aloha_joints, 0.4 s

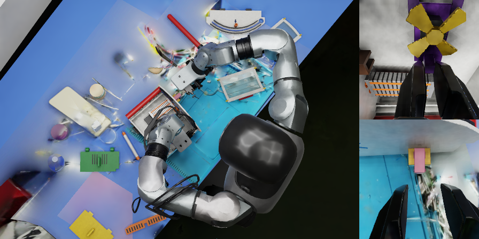R joints -67 -65 61 -7 44 39 39, 286 -114 69, 15 47 -87, 95 -32 -1, 32. L joints -94 35 -98 5 34 -23 -57, 281 20 34, 25 -4 -97, 26 97 3, 10. Camera 130 154 1206, 10 -15 -98, -84 -55 0
[-1.632, 0.608, -1.704, 0.088, 0.601, -0.396, -0.994, 0.12, -1.163, -1.142, 1.066, -0.128, 0.771, 0.672, 0.685, 0.39]

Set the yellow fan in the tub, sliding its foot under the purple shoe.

[-1.631, 0.615, -1.704, 0.065, 0.597, -0.397, -1.006, 0.00, -1.163, -1.142, 1.066, -0.128, 0.771, 0.672, 0.685, 0.40]
